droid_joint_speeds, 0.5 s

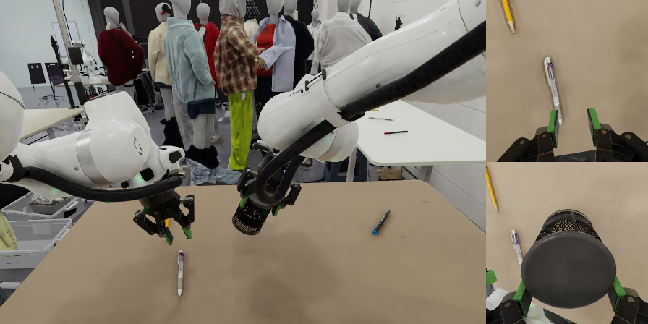R joints 84 0 -49 -128 27 143 14, 457 -32 129, 7 39 -92, 11 -92 -38, 77. L joints 29 -31 -57 -145 -46 128 -4, 387 154 109, 7 -23 -97, 11 -96 24, 36. Camera -141 -23 539, 91 3 -42, 2 -100 -4

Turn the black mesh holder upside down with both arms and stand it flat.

[0.01, 0.40, 0.07, 0.41, -0.45, -0.60, 0.65, 0.56, 0.16, -0.09, -0.33, 0.04, 0.29, -0.15, -0.46, 0.58]
